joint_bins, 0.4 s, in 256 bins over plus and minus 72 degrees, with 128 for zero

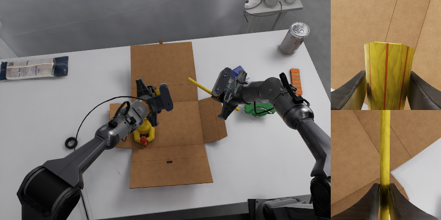R joints 19 88 -59 35 41 -77, 363 -186 173, 46 43 -78, 81 -56 16, 9. L joints -38 104 -70 30 14 21, 412 10 126, 65 -35 -68, -76 -20 -62, 41. Camera -2 3 875, 43 -3 -90, -12 -99 -3

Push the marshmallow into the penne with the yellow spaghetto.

128 138 122 112 142 124 0 124 143 101 119 166 146 0
